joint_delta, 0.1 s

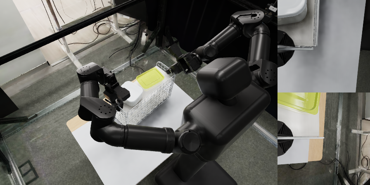R joints -120 -52 125 -141 -142 -3 -66, 417 -119 256, 58 5 -81, 10 -100 1, 5. L joints 60 131 50 -84 19 -60 -82, 385 272 258, -26 -1 -97, -10 100 1, 5. Camera -112 520 1208, 45 -34 -83, -62 -79 0

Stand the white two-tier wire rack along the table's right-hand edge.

R478464514515517574546495 L458454487382495600514495
